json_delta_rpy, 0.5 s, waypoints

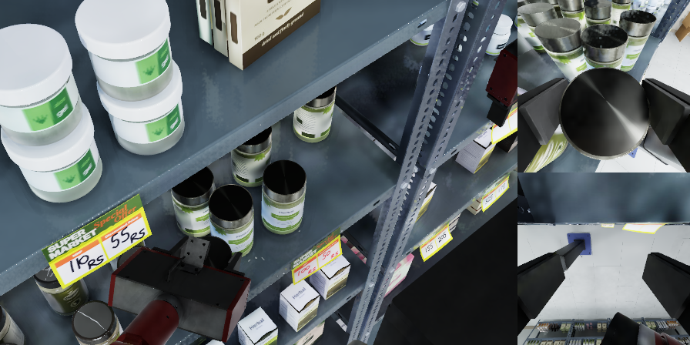R 290 -435 113, 0 -2 -100, 1 -100 2, 78. L 373 112 107, 45 -68 -59, -83 -55 0, 65. Camera 5 318 888, 46 -36 -81, -62 -78 0

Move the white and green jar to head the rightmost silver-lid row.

{"right": {"grip": 0.99}, "left": {"position": {"x": -4.3, "y": -0.3, "z": 13.7}, "rotation": {"roll": 0.3, "pitch": 0.7, "yaw": -0.5}, "grip": 0.69}}
